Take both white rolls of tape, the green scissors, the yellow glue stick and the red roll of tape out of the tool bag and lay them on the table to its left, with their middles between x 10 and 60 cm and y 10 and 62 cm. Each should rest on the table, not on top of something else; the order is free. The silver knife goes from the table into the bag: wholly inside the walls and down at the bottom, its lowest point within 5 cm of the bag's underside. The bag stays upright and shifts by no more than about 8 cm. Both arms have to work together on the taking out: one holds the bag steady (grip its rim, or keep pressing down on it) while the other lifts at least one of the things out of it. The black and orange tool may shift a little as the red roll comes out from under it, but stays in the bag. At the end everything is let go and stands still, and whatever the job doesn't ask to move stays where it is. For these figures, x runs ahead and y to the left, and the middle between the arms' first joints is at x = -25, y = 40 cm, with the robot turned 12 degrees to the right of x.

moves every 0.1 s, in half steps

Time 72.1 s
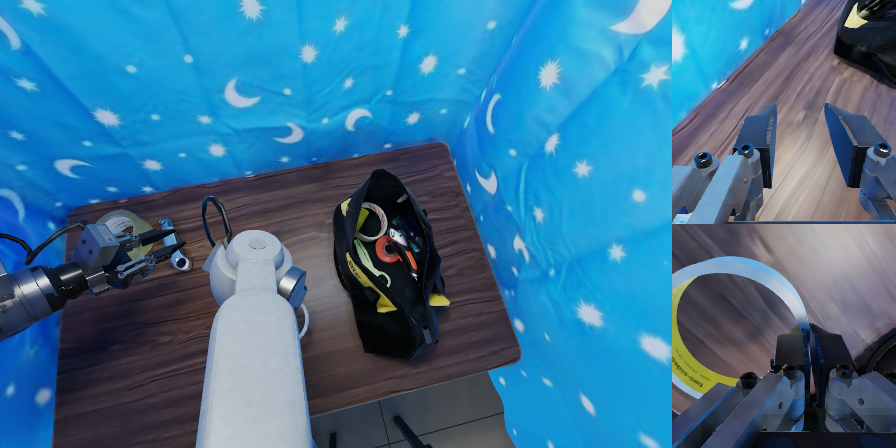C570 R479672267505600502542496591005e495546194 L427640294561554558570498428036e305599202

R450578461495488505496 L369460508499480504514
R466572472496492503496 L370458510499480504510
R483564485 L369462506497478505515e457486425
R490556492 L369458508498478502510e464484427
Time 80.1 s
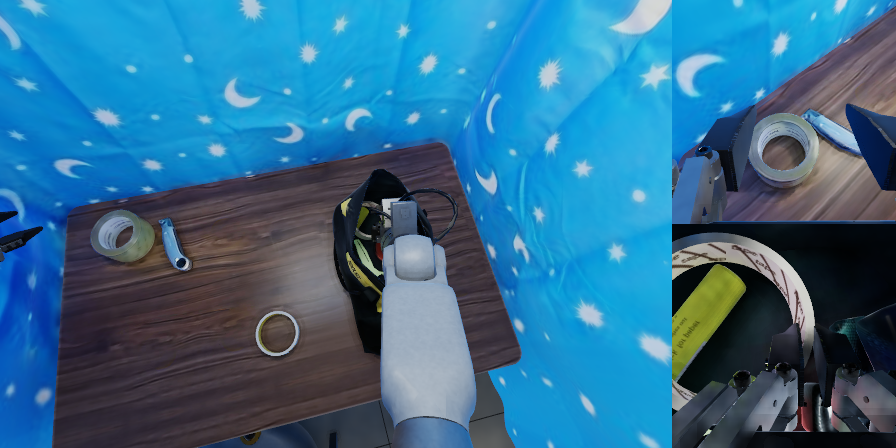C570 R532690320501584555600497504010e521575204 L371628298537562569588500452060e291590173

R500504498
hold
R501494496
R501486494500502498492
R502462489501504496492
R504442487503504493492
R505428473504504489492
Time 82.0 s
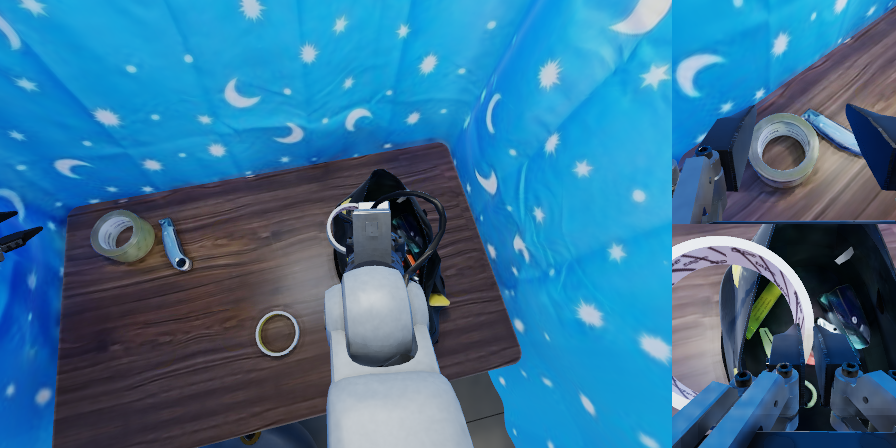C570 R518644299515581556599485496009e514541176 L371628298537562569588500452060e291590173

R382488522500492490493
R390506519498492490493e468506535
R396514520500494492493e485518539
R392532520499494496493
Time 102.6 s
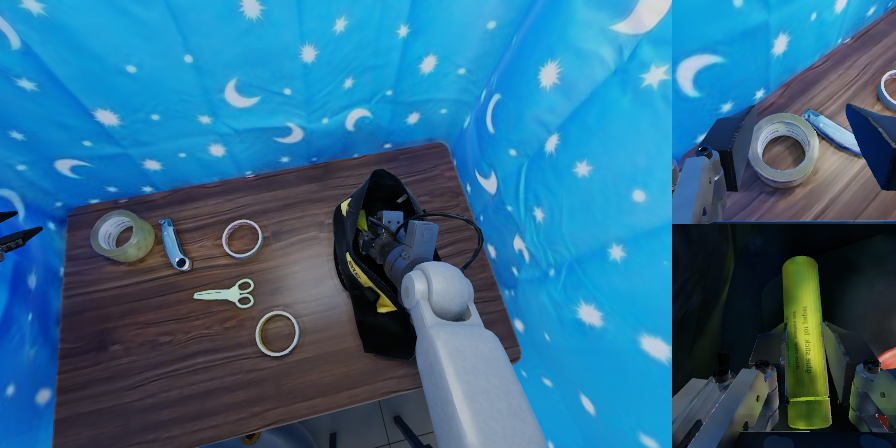C570 R518678311470574560594533505024e547584183 L371628298537562569588500452060e291590173

R533398469511498504490
R530392466511498502490e525462426
R514388465513496502490e519462427
R504390465514494499490
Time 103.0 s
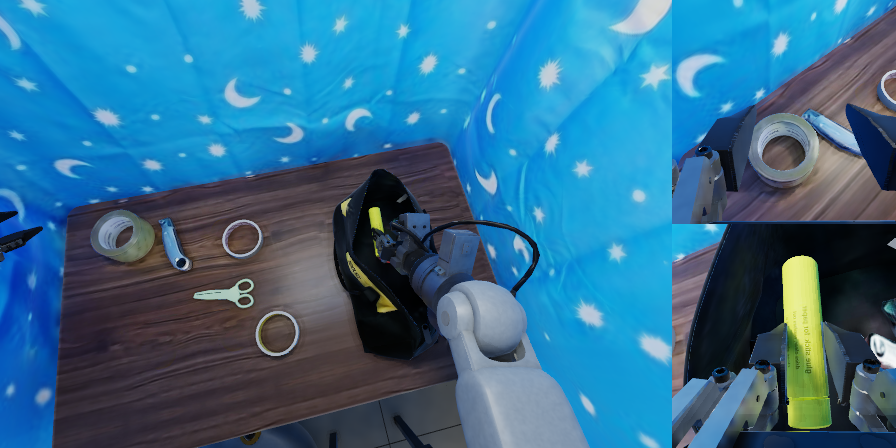C570 R523658303469570564594533510024e552578169 L371628298537562569588500452060e291590173

R479408465514490497490
R458420469512488498490
R429444469509484494490
R413460472508482490490e486462482
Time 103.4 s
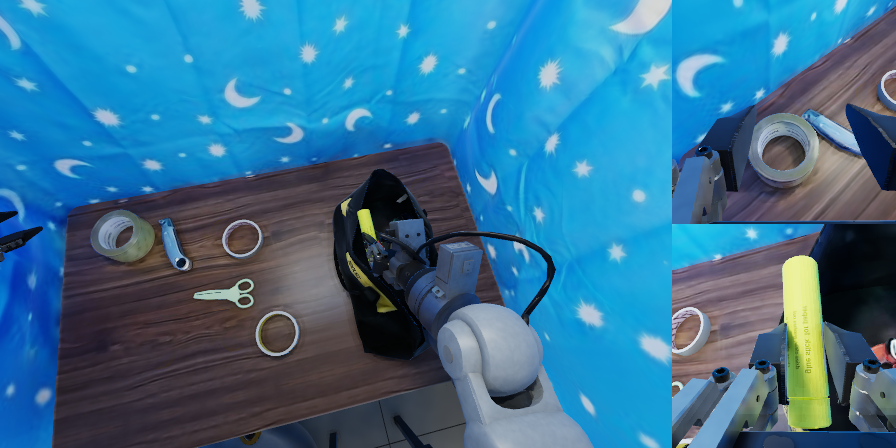C570 R514645296466567566594528520024e554575160 L371628298537562569588500452060e291590173

R397486473506480491490e478456500
R397504473504480489490
R403530473500482488490
R406538479501482486490
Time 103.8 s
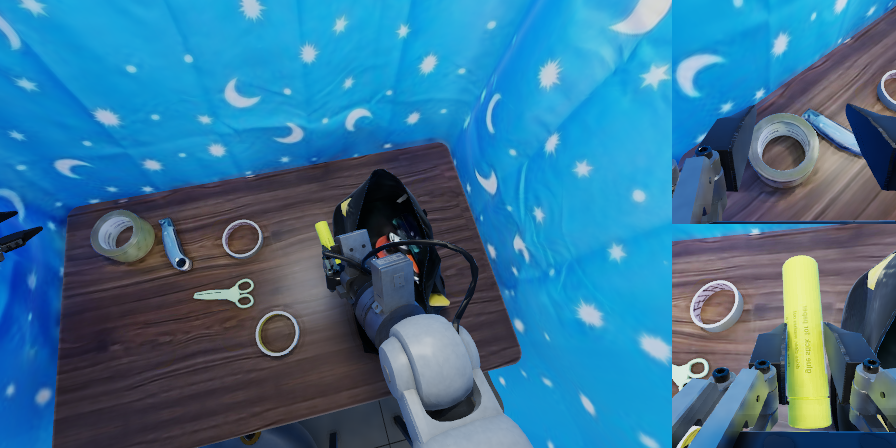C570 R495649291463569562592519533024e550569163 L371628298537562569588500452060e291590173

R405556481501482484490
R405572479499482484490
R405584479497482484490
R409588481497484484490
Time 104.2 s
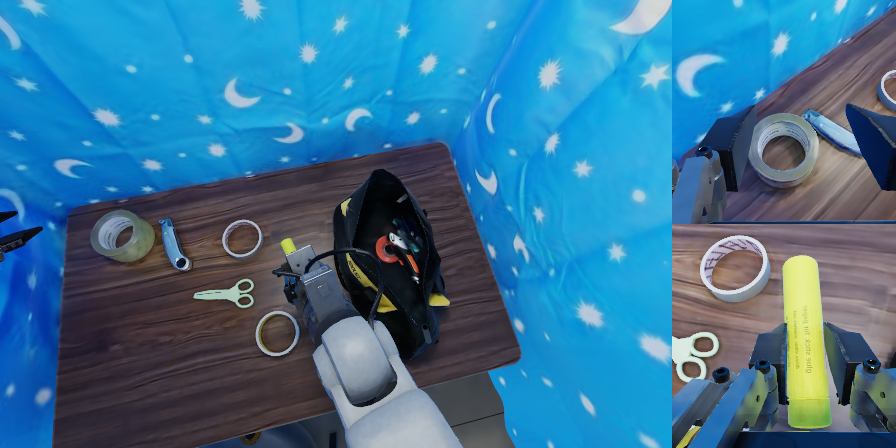C570 R478664287466574557590508544024e543566174 L371628298537562569588500452060e291590173

R419582481497486486490
R428576483497486486490
R449568491500490492490
R467562496501494496490
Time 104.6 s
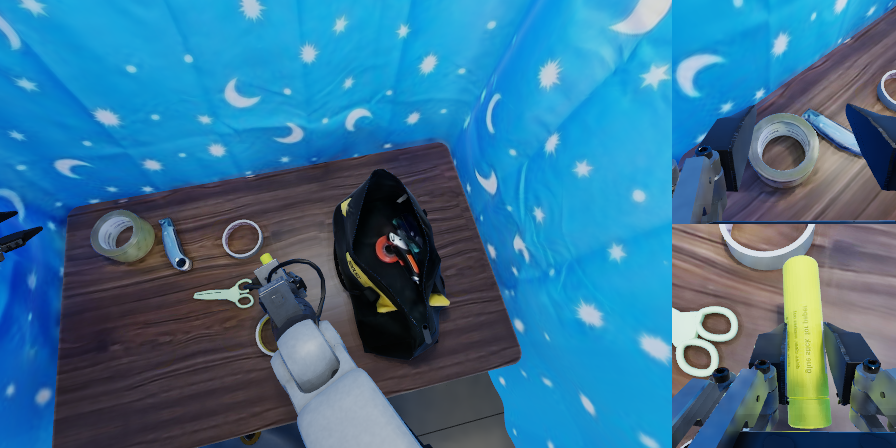C570 R466680284468578554586501551024e536568186 L371628298537562569588500452060e291590173

R487556498
R492544501e500530522
R499530506e505526513
R495516507
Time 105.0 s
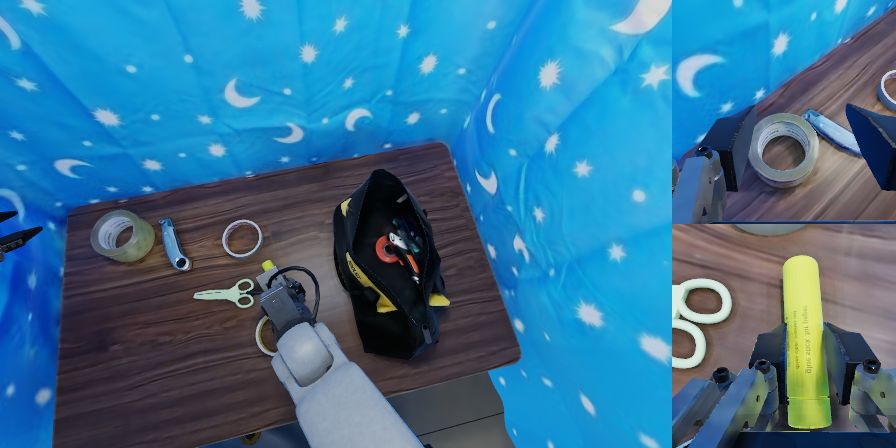C570 R465690284468579553586500551024e535572190 L371628298537562569588500452060e291590173

R496502509
R499500504
hold
hold
R498500502500500502525
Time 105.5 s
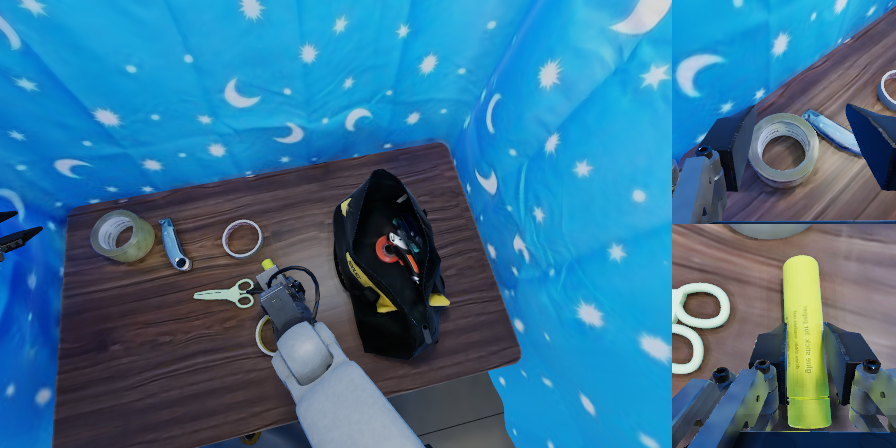C570 R465690284468578554586500551025e535573191 L371628298537562569588500452060e291590173

R498500502500500502525
R500500502500500500520
R501496504500500500506
R498496502
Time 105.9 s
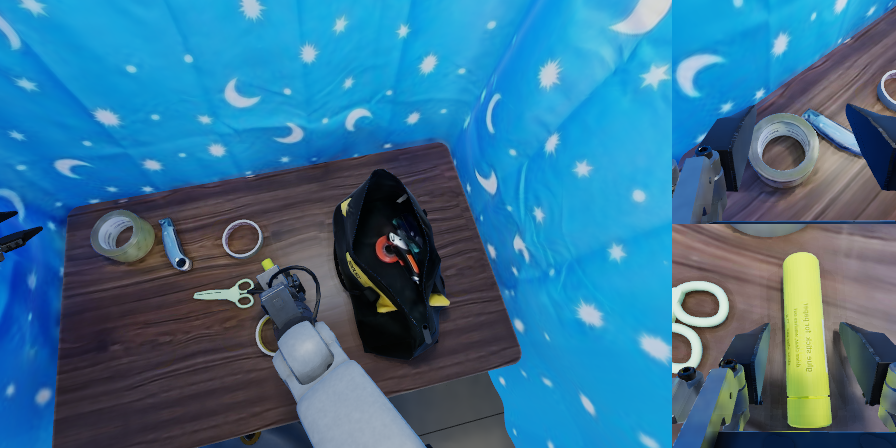C570 R465690284468578553586501551046e535573191 L371628298537562569588500452060e291590173

R498496502
hold
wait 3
R502490498
R503480493
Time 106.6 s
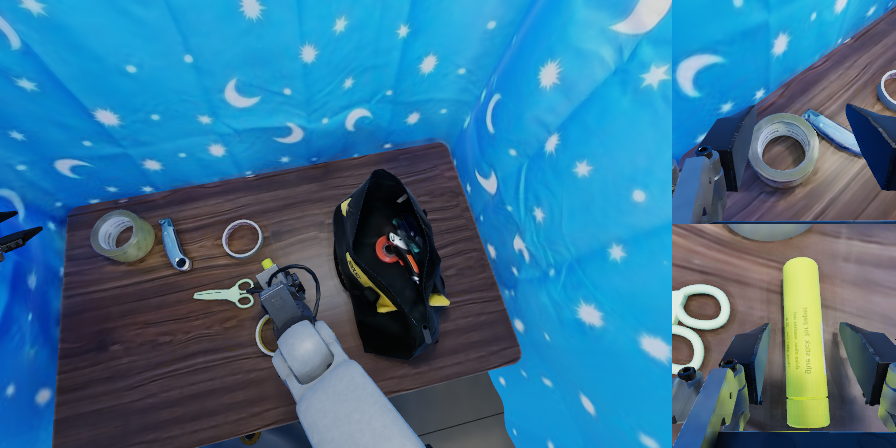C570 R465689284468578553586500551046e536572190 L371628298537562569588500452060e291590173

R508456486
R515440481500504500500
R527428493500514502500
R537428501501522504500
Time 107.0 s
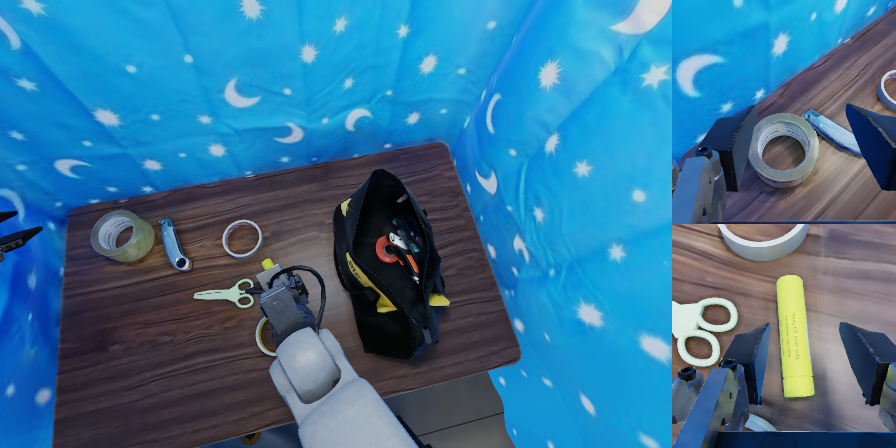C570 R469676282471578555589502545046e539567182 L371628298537562569588500452060e291590173

R551416511499532504512e526486446
R559406513499538504512e523484447
R563400519499540504519
R570406517497542505513
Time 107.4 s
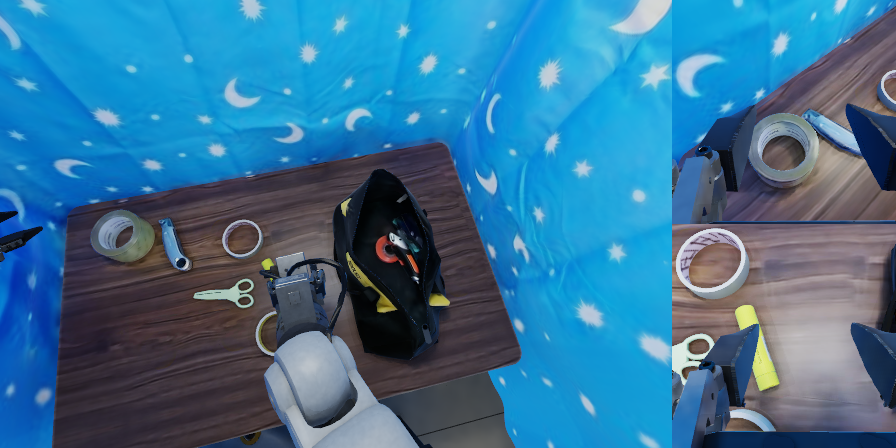C570 R482659284485579559598506518064e542563172 L371628298537562569588500452060e291590173

R580418524496542503518
R586430526496542503512
R606452533493548503515
R625466537489552504510
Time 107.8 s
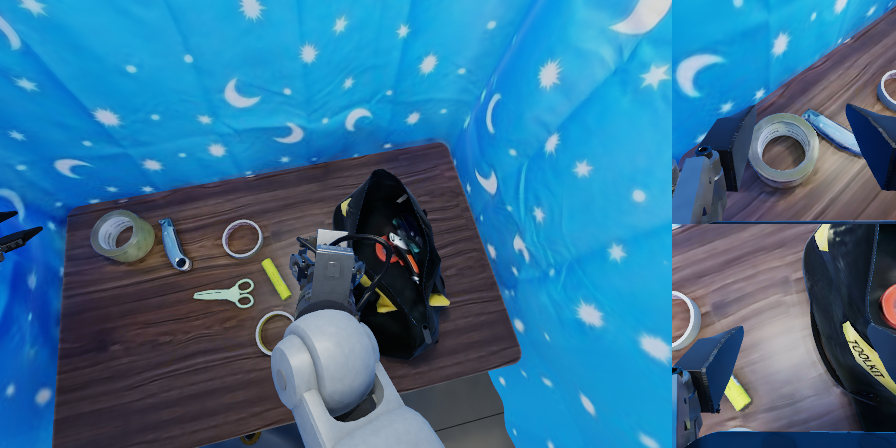C570 R500647289501583556598509485082e541560170 L371628298537562569588500452060e291590173

R631490538489552504507
R629508537489552504500e553604543
R609540528487554508500e572660556
R588554526490556514500
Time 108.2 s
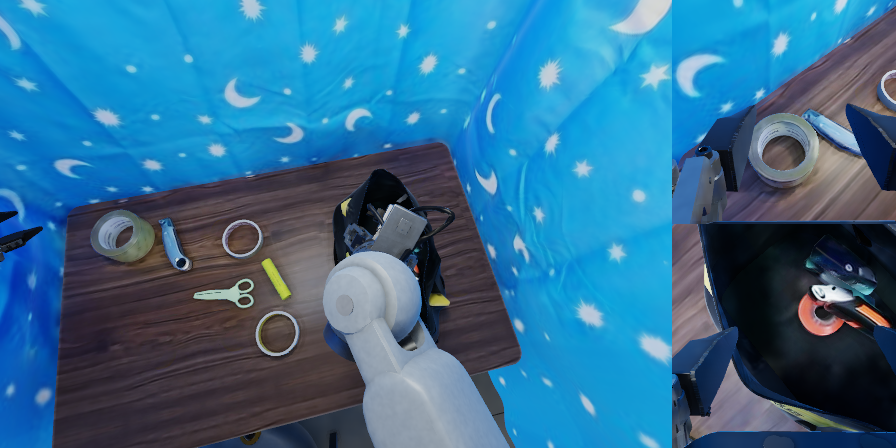C570 R526650296519587544585508447086e546577178 L371628298537562569588500452060e291590173

R563578519491556516500
R551596513489558516500
R527604505487550515500
R505596505488540514500
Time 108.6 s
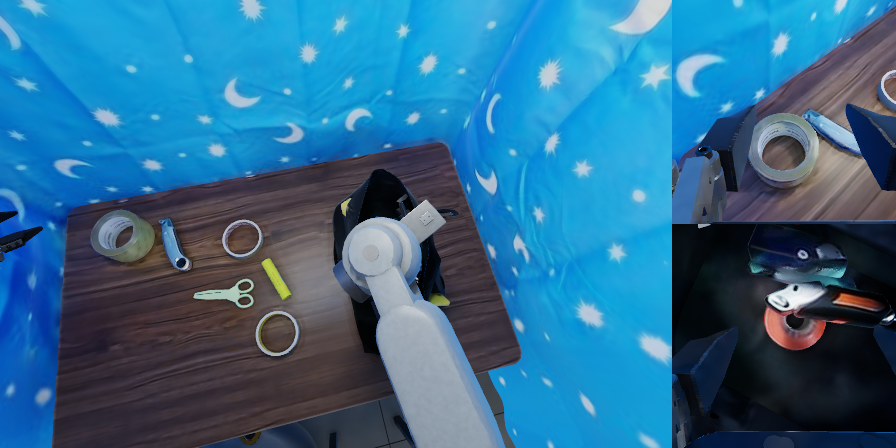C570 R534668298524593529558510419086e546596190 L371628298537562569588500452060e291590173

R489578506490528510500
R485564505491522504500
R483542505494512501500
R488528502496506501500e487538519
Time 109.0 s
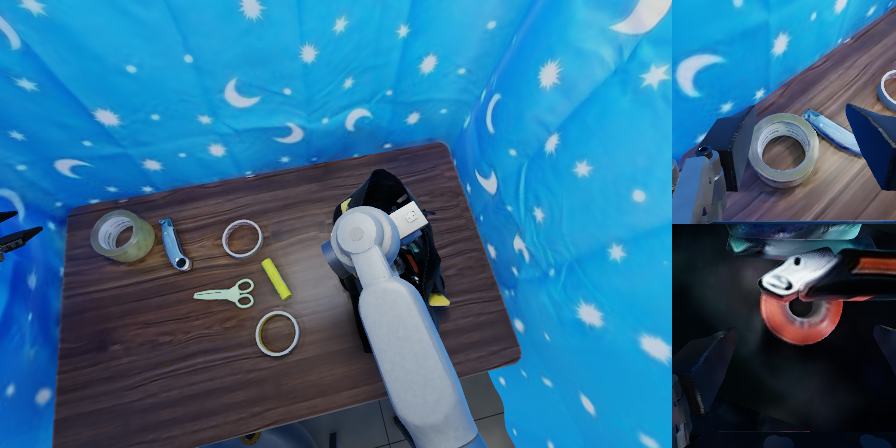C570 R531679299525594521547507412086e541603197 L371628298537562569588500452060e291590173

R498512500e495532507
R494508499
hold
R502504498
